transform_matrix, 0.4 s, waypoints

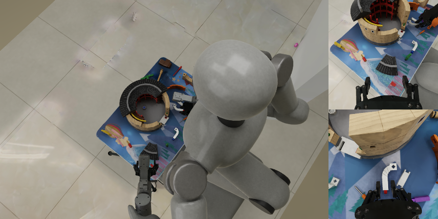R 217 -121 21, 43 26 -86, 51 -86 0, 23. L 163 234 188, 46 -54 -71, -76 -65 0, 70. Camera 14 285 1431, 19 -23 -95, -78 -63 0
right matrix: 0.741 0.514 0.432 0.217 0.445 -0.858 0.257 -0.121 0.503 0.002 -0.864 0.021; gripper: 0.023
left matrix: 0.462 -0.759 0.459 0.163 -0.536 -0.651 -0.537 0.234 0.707 0.002 -0.708 0.188; gripper: 0.070

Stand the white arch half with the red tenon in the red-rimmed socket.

right matrix: 0.741 0.513 0.433 0.220 0.444 -0.858 0.257 -0.119 0.504 0.002 -0.864 0.016; gripper: 0.000
left matrix: 0.462 -0.759 0.459 0.163 -0.536 -0.651 -0.537 0.234 0.706 0.002 -0.708 0.188
